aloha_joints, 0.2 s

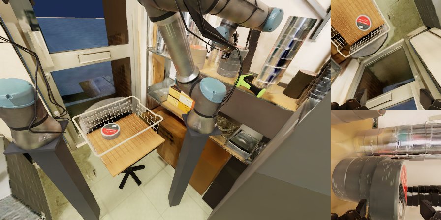R joints 20 -122 130 12 73 -96, 327 -631 194, 59 -74 -32, 20 -25 95, 87. L joints 72 -127 112 -102 -83 -16, 365 419 322, 47 -1 -88, -1 100 -2, 88. Camera -479 -24 395, 76 -22 -61, -20 -98 10
[1.263, -2.221, 1.955, -1.778, -1.442, -0.288, 1.00, 0.349, -2.133, 2.275, 0.203, 1.268, -1.681, 0.99]

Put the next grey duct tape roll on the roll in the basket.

[1.263, -2.221, 1.955, -1.778, -1.442, -0.288, 1.00, 0.372, -2.110, 2.375, -0.067, 1.277, -1.633, 1.00]
